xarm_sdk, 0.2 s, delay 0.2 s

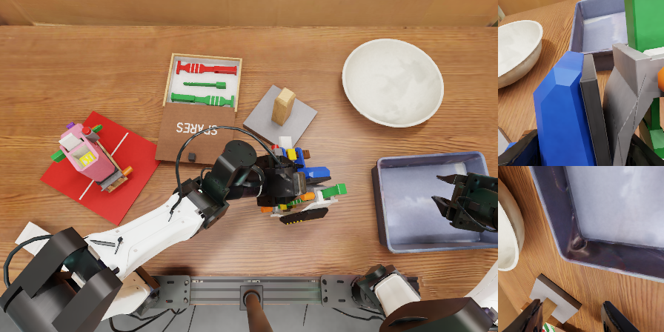R 206 -376 187, 50 16 -85, -86 20 -47, 39. L 231 -90 164, 18 -90 -40, -96 -9 -25, 45. Camera 55 23 816, 30 -1 -95, 0 -100 1
right.set_servo_cartesian([206.1, -376.2, 186.9, -151.2, 13.6, -95.4])
right.set_gripper_position(342)
left.set_servo_cartesian([231.1, -90.2, 163.7, -148.3, -61.9, -113.4])
left.set_gripper_position(396)

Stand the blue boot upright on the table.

right.set_servo_cartesian([206.1, -376.2, 186.7, -151.2, 13.6, -95.4])
right.set_gripper_position(335)
left.set_servo_cartesian([226.7, -101.3, 156.6, -120.5, -54.2, -149.2])
left.set_gripper_position(3)
